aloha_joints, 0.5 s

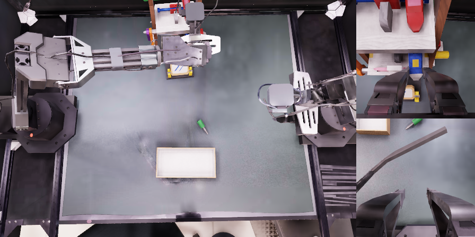R joints 9 -36 46 -4 61 10, -18 -237 187, 0 34 -94, 100 0 0, 30. L joints 11 35 -17 38 72 -97, 230 -16 117, 58 6 -81, 7 -100 -2, 19. Camera -160 30 802, 21 0 -98, -2 -100 0
[0.200, 0.603, -0.303, 0.664, 1.255, -1.685, 0.36, 0.156, -0.635, 0.795, -0.074, 1.072, 0.178, 0.57]

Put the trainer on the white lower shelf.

[0.215, 0.624, -0.303, 0.756, 1.230, -1.725, 0.00, 0.156, -0.635, 0.795, -0.074, 1.072, 0.178, 0.55]
